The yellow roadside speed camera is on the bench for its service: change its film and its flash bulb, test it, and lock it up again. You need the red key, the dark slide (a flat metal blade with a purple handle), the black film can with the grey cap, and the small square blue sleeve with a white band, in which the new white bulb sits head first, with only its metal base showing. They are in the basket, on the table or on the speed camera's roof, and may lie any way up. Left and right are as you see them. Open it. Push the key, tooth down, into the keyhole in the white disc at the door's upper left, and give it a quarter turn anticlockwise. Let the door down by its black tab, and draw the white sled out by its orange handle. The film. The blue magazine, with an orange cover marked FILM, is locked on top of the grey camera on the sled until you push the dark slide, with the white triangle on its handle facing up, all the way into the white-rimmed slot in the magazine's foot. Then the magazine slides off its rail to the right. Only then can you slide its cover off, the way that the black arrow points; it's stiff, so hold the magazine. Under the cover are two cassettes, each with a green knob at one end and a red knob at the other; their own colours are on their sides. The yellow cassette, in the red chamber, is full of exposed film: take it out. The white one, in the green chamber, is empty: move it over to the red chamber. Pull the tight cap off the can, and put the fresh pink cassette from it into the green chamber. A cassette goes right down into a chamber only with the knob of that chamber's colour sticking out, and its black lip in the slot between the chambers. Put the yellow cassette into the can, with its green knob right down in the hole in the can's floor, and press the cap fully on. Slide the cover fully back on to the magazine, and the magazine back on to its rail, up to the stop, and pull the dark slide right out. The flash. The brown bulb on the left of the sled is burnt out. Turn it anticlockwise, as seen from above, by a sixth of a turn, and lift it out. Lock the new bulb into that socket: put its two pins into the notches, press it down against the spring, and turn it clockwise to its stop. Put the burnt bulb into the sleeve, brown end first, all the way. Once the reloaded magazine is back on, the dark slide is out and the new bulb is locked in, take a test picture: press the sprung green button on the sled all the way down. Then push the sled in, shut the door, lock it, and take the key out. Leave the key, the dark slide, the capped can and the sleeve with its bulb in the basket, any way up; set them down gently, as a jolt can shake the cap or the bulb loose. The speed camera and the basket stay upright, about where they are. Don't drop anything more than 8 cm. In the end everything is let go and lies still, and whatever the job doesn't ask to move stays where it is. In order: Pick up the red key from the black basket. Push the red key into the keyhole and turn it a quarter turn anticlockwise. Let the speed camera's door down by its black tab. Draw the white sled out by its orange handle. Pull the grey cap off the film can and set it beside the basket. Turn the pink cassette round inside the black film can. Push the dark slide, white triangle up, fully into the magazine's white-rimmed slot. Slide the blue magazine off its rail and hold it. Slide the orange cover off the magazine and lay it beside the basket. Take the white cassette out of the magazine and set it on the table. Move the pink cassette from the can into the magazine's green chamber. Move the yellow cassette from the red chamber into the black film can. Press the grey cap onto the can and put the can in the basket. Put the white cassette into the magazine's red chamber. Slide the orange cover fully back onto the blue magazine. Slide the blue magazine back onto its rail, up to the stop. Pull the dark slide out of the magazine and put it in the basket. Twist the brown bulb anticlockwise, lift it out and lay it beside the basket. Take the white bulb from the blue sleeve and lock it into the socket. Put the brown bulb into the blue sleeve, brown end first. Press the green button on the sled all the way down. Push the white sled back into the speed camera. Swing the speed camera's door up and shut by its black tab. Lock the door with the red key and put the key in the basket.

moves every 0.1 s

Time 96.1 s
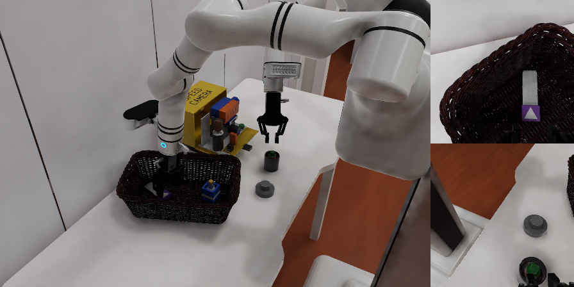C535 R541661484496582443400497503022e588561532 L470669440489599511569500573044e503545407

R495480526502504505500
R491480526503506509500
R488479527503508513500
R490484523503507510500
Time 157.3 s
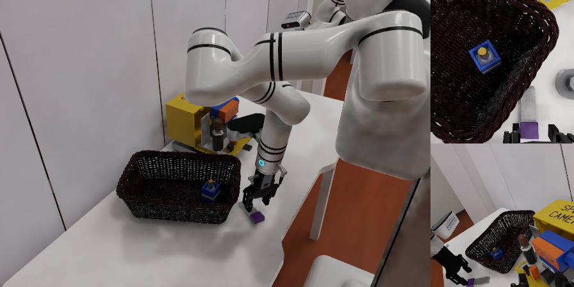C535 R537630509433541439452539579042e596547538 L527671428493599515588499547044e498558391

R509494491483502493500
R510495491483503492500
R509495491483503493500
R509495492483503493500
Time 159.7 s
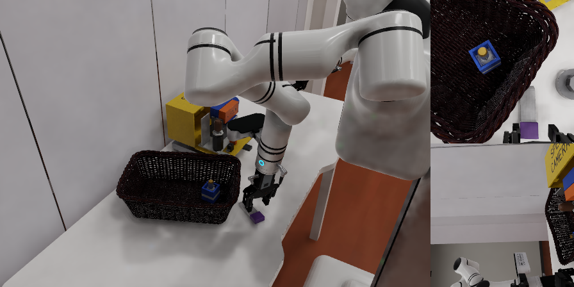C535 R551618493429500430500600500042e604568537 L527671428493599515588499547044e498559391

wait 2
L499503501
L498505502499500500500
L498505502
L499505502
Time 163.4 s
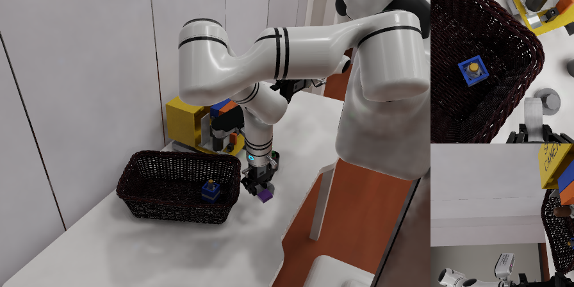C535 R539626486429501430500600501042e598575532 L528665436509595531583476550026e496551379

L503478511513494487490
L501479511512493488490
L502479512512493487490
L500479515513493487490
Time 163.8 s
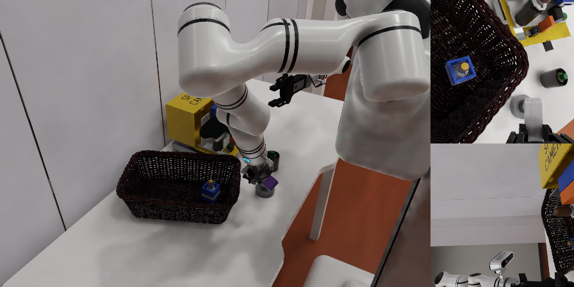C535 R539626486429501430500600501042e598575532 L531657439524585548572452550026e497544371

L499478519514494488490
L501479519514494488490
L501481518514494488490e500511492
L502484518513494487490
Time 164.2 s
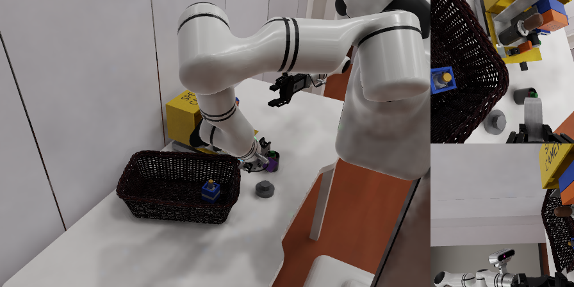C535 R539626486429501430500600501042e598575532 L530648448532566568554429544026e497544371

L501487517512494488490
L501486521513494487490
L499486523513494487490
L499484527513494487490
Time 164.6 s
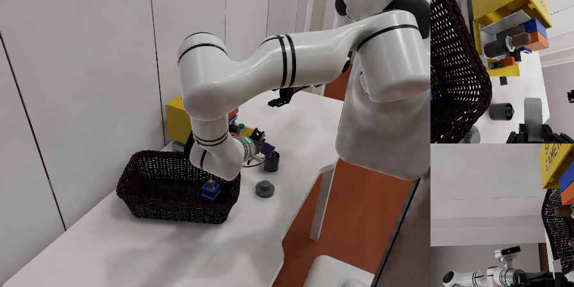C535 R539626486429501430500600501042e598575532 L529643455535549579539415535026e497552370

L499482529513494487490
L498481531513495487490
L497481532513495487490
L500488521508497492490e505522502
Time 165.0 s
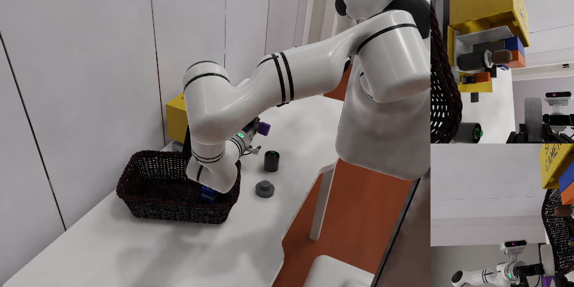C535 R539626486429501430500600501042e598575532 L527635468535526590520404520026e498565373

L500489521507497492490e505521502
L497488524508497492490
L498486524509497492490
L499488520507498493490
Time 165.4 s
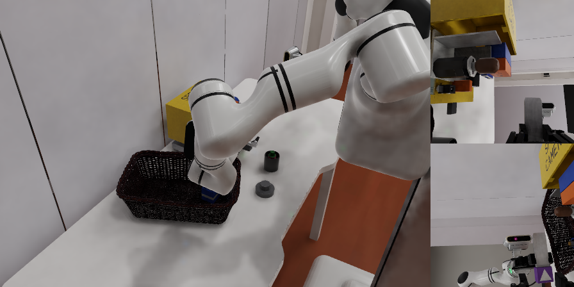C535 R539626486429501430500600501042e598575532 L525631476533513593509401511026e501572375

L499491517506498494490
L499491515505498496490
L500493511504499496490
L498494509503499497490
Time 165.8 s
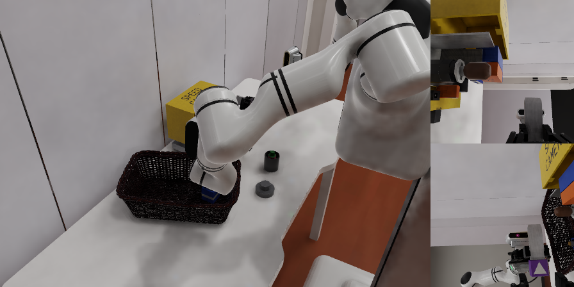C535 R539626486429501430500600501042e598575532 L525628481532506595504400505026e502576378

L499495508502499498490
L499495508502499497490
L498496508503499498490
L499495508503499498490
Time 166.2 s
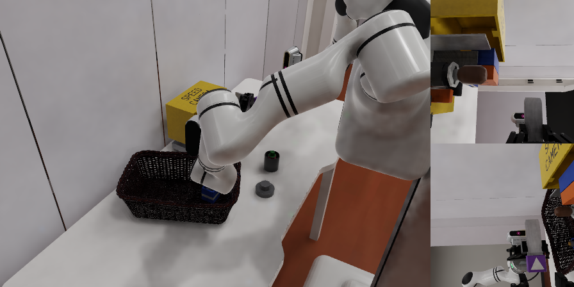C535 R539626486429501430500600501042e598575532 L524626484531502595501400502026e503578380

L500496506502499498490
L499497503
L499498502
L499499501
hold
hold
L499499501
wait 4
R497500499
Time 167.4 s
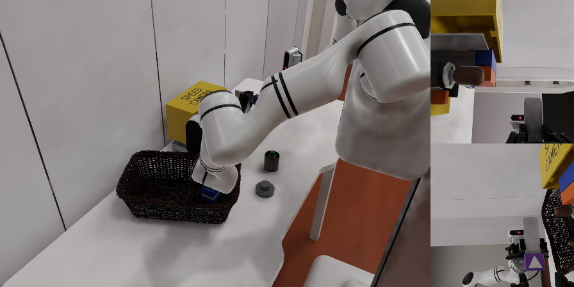C535 R539626486429501430500600501042e598575532 L524626485530500595500400500026e504579380

R495501498
R494500498
R494501497500500501500
R493501497
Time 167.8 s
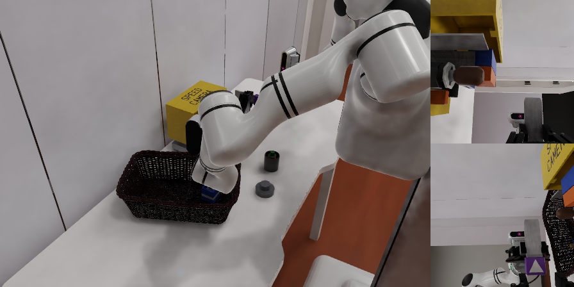C535 R537626485429500430499600501042e597575531 L524626485530500595500400500026e504579380

R494501497
R494500497
R494500497499499500500
R494500497
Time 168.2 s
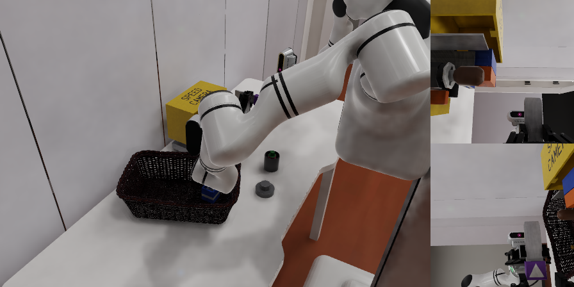C535 R534626484429500430499600501042e595576530 L524626485530500595500400500026e504579380

R494500496
R494500496
R494500497
R494500496
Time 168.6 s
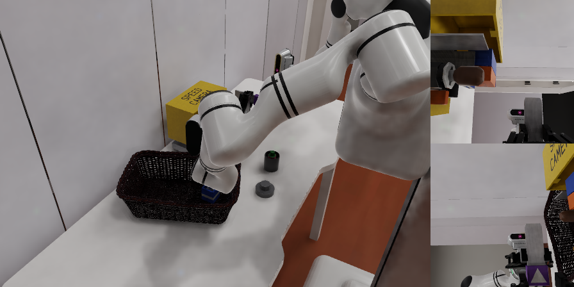C535 R532626483429500429499600501042e594576529 L524626485530500595500400500026e504579380

R494500496
R495500496
R496500496
R496500496
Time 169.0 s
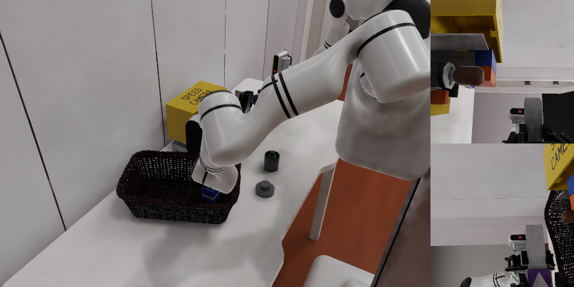C535 R531626482429500429499600500042e593576529 L524626485530500595500400500026e504579380

R497499497500500501460
R498499499500500501460
R499501499500500500471
R500501499500500500471
R500500499500500500471
hold
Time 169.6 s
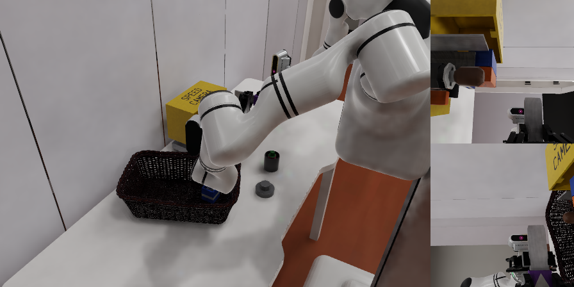C535 R530626481429499430498600500030e593576529 L524626485530500595500400500026e504579380

R500500500
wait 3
L501499500500500500518
L501499500500500500518
L500500500500500500515
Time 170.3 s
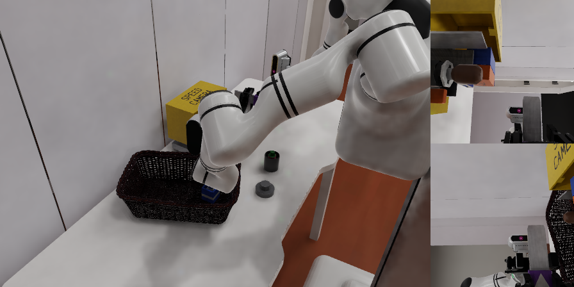C535 R530626481429499429498600500030e592576529 L524625485530500595499400500041e504579380

L499502500
hold
hold
hold
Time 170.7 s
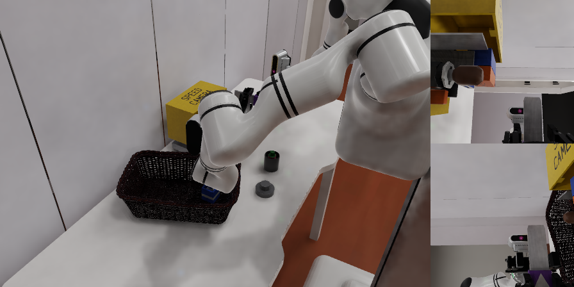C535 R530626481429499429498600500030e592576529 L524625485530500595499400500042e504579380

L498501491
L496500483
L496501486
L498500489
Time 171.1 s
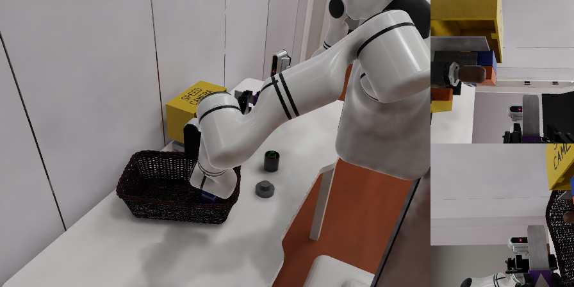C535 R530626481429499429498600500030e592576529 L523625481530500595500400500042e503578377

L500500488
L500501487
L500501490
L500500491
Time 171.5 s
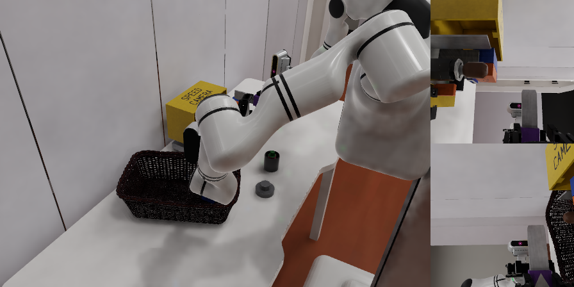C535 R530626481429499429498600501030e592576529 L523625477530500595500400500042e503578375

L500500492
L499500492
L500501492
L500501494
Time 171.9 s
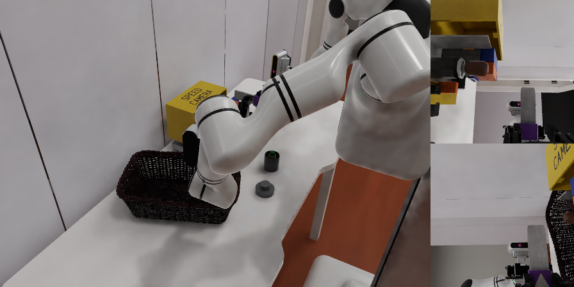C535 R530626481429499429498600501030e592576529 L523625474530500595500400500042e503577373

L501501496
L500500498
hold
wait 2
R501504500507500496490 L501501498501503508515
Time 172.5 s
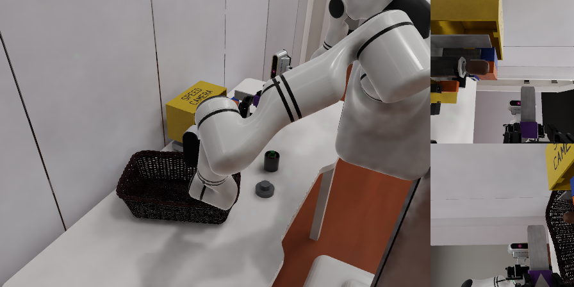C535 R530627481429501429500600502030e592574529 L523626473531501595502400500045e503577373

R503509500514501492490 L501502496502506515515
R501508502517500492490 L500502496502507518510
R501509503516500491490 L500502496502507519500
R501509502516500491490 L500502496502507519500
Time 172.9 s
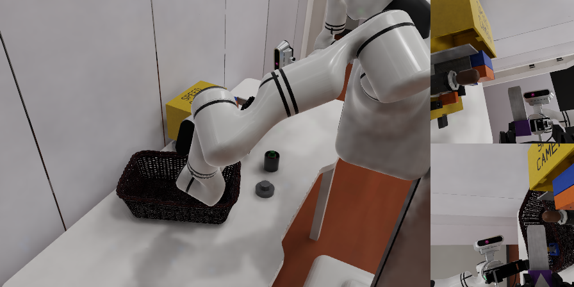C535 R532631481430523432511597521030e587560532 L524626471538506592523403496056e501574374

R502510502517500491490 L500503496502506519500
R501511502517500490490 L500503496502506519500
R502511501516500490490 L500502496502506518500
R502511500515499490490 L500502497502507518500
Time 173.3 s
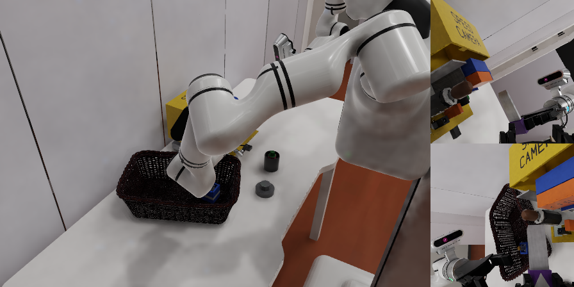C535 R534637481437551442526585546030e581542529 L524628469544515588551415489056e499568374

R503512500515499489490 L500502497502507519500
R502513500516500489490 L500502497502506519500e497487493
R503513500515500489490 L499502496501506519500e498487491
R504513500514500489490 L499504494501506519500
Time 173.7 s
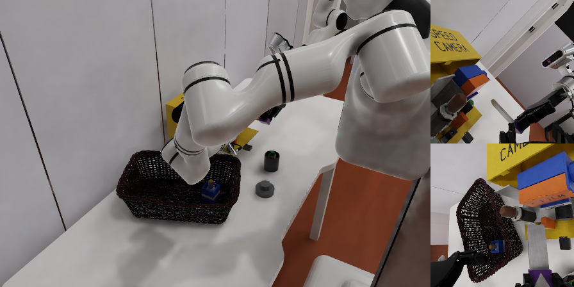C535 R535642482445570454538570560030e575531522 L525629468547524585569429482056e498564372

R504514498515499489490 L498503495502506519500
R503513497515499489490 L499502497502506519500
R503512497515499489490 L499502496502506519500
R503511498516499489490 L498502496502507519500
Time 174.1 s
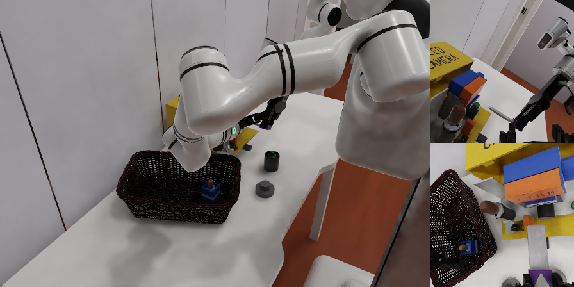C535 R537648483457586472548548573030e567523508 L525630466546534582583451473056e497558370

R503510498516499490490 L497503496502506518500
R502509499516499490490 L498502497502506518500
R503508500517499490490 L499502496501506519500
R499506501517498492490 L498501497502506519500
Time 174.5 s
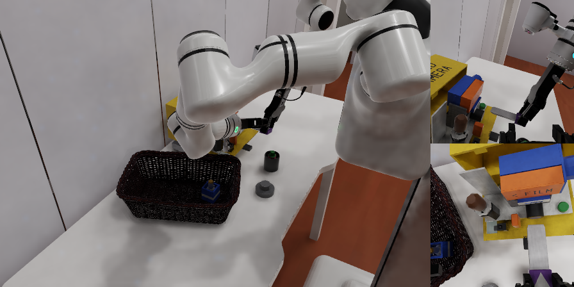C535 R537652484472596496554520582030e562519482 L525631464543545578590479463056e497551368

R500505502517497492490 L498502496502506519500
R494504506514498493490 L498503496502506519500
R489502508510498495490 L498502496502506517500
R492501507506499498490 L497502498501503511500
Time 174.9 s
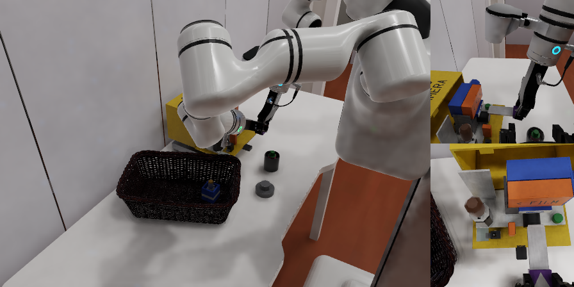C535 R534653487479597512553501585030e562520470 L525632462537553576589502455056e498547365

R499501502 L498502497501504512500e502499490
R502501500 L499502496502506517500
L499504494502506519500
L498504495501505518500
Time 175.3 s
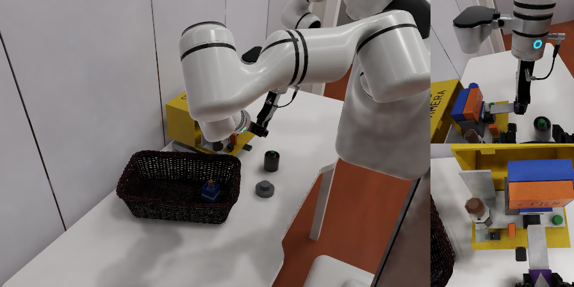C535 R534653487479597513553500585030e561521469 L526633461532558575583521448056e499547361

L498503496501505518500
L498502496502506519500
L498503495502506519500
L498503495502506518500
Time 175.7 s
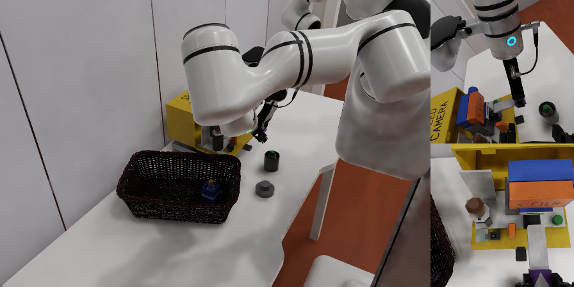C535 R534653487479597513553500585030e562521469 L526634459522564574569544442056e500546358

L498503496502506518500
L498503496502506519500
L499502496502506519500
L500502496503506518500
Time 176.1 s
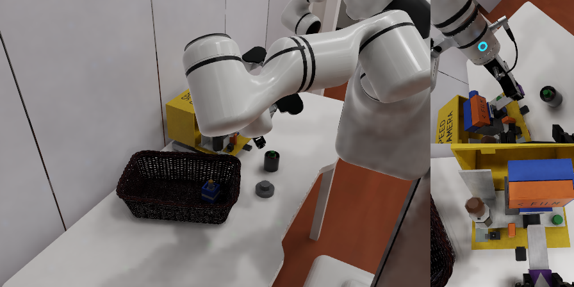C535 R534653487480597513553500585030e562521469 L525636457511566574549562438056e501548356

L499501498502503510500
L500501500e499501502
hold
L501499502
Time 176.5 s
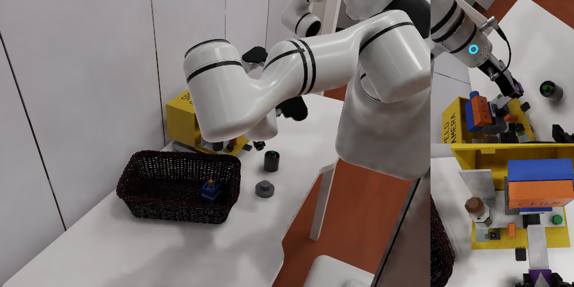C535 R534653487480597513553499585030e562521469 L525636457507566575541566438056e501550355

hold
hold
hold
hold
R498499502
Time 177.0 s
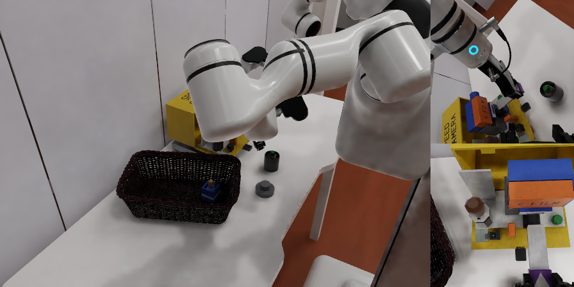C535 R534653487480597513553499585030e561521469 L525636457507566575541567438056e501550355

R496499503500500499490
R494499502
R494499502
R495500502
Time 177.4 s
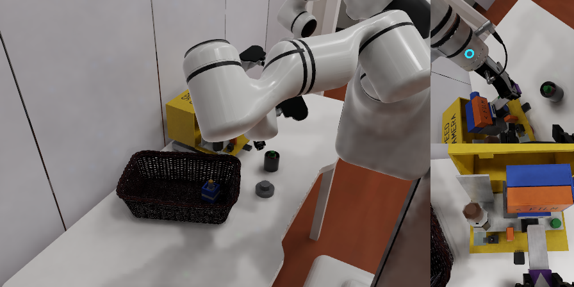C535 R532653489481597514553499585030e561520472 L525636457507566575541567438056e501550355

R495500502
R495500501
R495500501
R496500501
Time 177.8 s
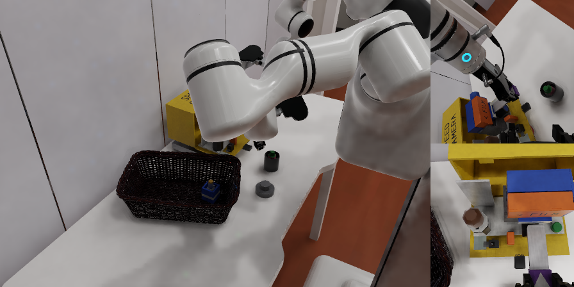C535 R531653489481597514553499585030e561521474 L525636457507566575541567438056e501550355

R497500501
R496499501
R495499501
R495500501
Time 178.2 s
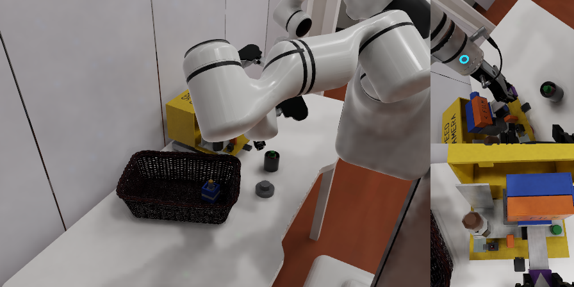C535 R530653490481597514553499585030e561521475 L525636457507566575541567438056e501550355

R495500501
R494500503
R494500503
R494500503
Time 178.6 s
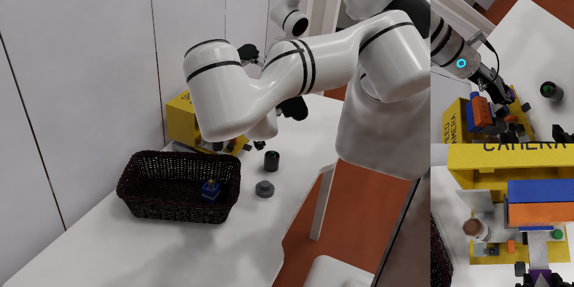C535 R528653491481597514553499585030e561521477 L525636457507566575541567438056e501550355

R494500503
R493500503
R493500503
R493500504
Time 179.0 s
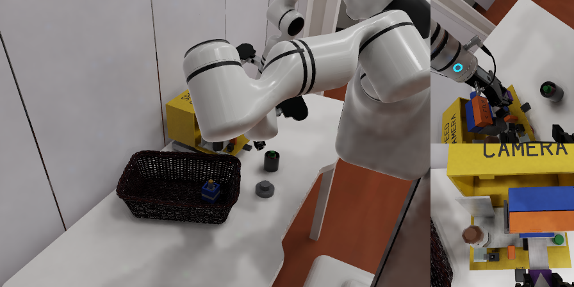C535 R526653492481597514553499585030e560522479 L525636457507566575541567438056e501550355

R493500504
R493500504
R493500503
R494500503
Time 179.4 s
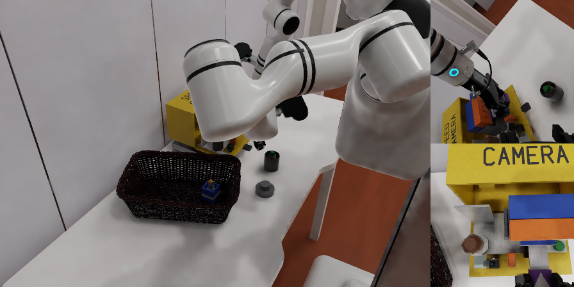C535 R524653494481597514553499585030e560522482 L525636457507566575541567438056e501550355

R494500503
R492500504
R493499504
R493499504
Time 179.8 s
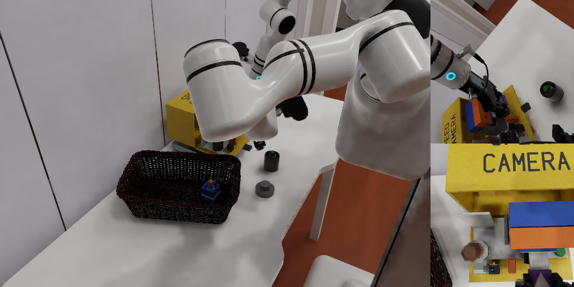C535 R522653495481597514553499585030e560523484 L525636457507566575541567438056e501550355

R492500504
R492500504
R496500502
R498499501
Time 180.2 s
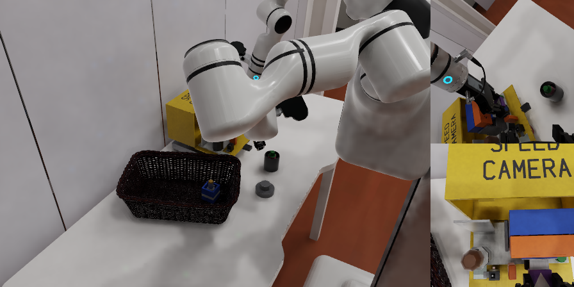C535 R520653496481597513553499585030e560524486 L525636457507566575541567438056e501550355

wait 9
R499500500501500500515
R499500500501500500515
R499500500500500500513
R502501499
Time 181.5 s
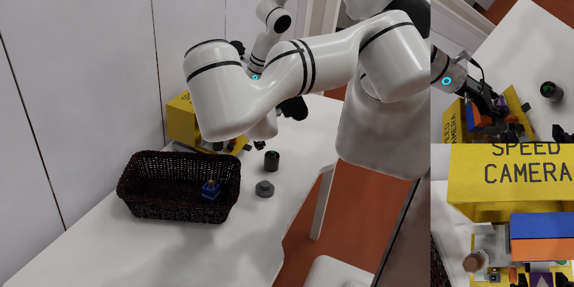C535 R519653496480597514553499585043e560524486 L525636457507566575541567438056e501550355

R502501499
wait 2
R505489497 L499498504506503499500
R509477494 L498496507513506498500
R507467496500497501500 L499499515510502499500
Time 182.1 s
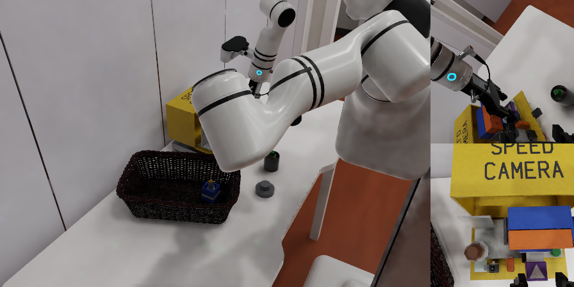C535 R522649495481597514553498585043e561520485 L524634460511558581538573443056e504556349

R505463499500493503500 L504499525506498500500
R503472501500494503500 L505494527505499501500
R498477506500492503500 L504490526500498503500
R497478511500489504500 L503487530497497506500
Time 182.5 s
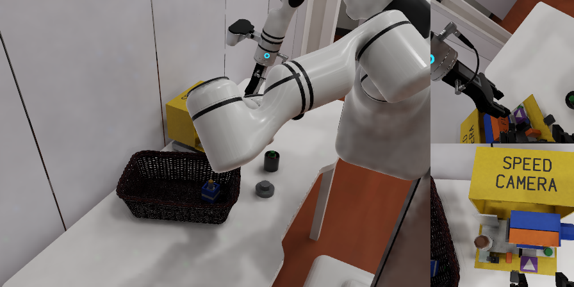C535 R524636496476597511541500591043e569509489 L525633470506555583539575447056e501561357

R497480511500490504500 L504482533498498507500
R497479514500487504500 L503490518499499504500
R496477516501484505500 L502497506e497493514
R498478519501485506500 Le499496505
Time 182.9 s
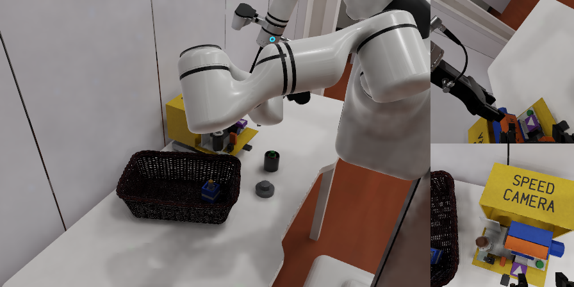C535 R522628502469595506520500598043e577504499 L527630476503557582537576446056e497556369

R498480516502484507500 L498498501
R499483518503484507500 L497499500
R499486518503484507500e527500532 L498499500
R500491517503485508500
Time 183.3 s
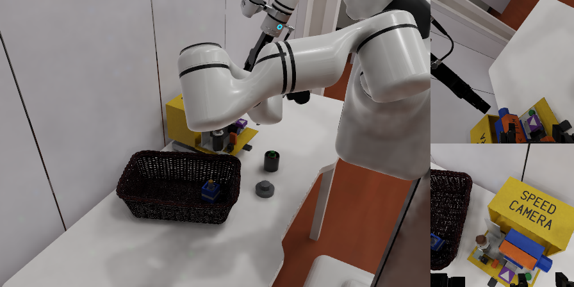C535 R521621508458591501495496600043e587502511 L526629477503556582536577446056e497556369

R502494519503485508500
R503499517504485508500
R503502519504487509500e518509522
R504506515504486509500
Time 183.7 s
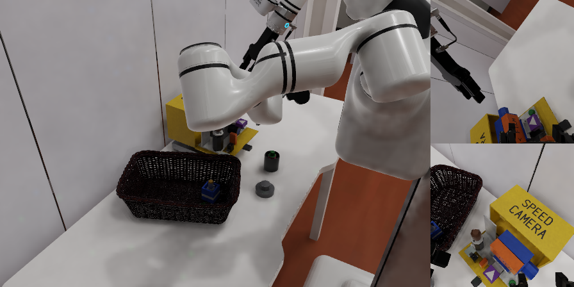C535 R522621514447585496474488596043e594505521 L526629476503557582536576446056e497556369

R504507515504485510500
R505510514504486510500e514520523
R503511513504486510500e514523524
R505514514504488509500
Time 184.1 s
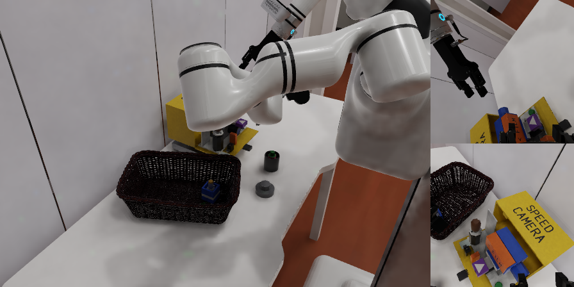C535 R522624519437577488455476586043e598513529 L526629476502557582536576446056e497556369

R505515511506486509500
R504516508506487509500
R504516506507487509500
R503517503508487508500
